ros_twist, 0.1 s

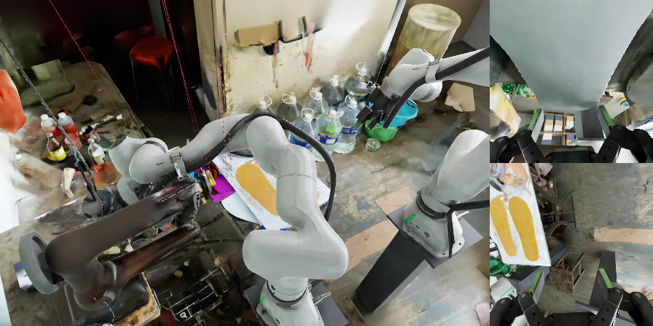R 364 -270 180, 5 41 -91, 0 -91 -41, 90. L 440 543 19, -46 -14 -88, 31 -95 -1, 90. Camera -266 591 1173, 55 -30 -78, -47 -88 1

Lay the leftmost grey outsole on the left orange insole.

right_twist: {linear: {x: 0.000, y: 0.000, z: 0.000}, angular: {x: 0.00, y: 0.00, z: 0.00}}
right_gripper: {position: 0.091}
left_twist: {linear: {x: 0.009, y: 0.002, z: -0.028}, angular: {x: 0.00, y: 0.00, z: 0.00}}
left_gripper: {position: 0.090}
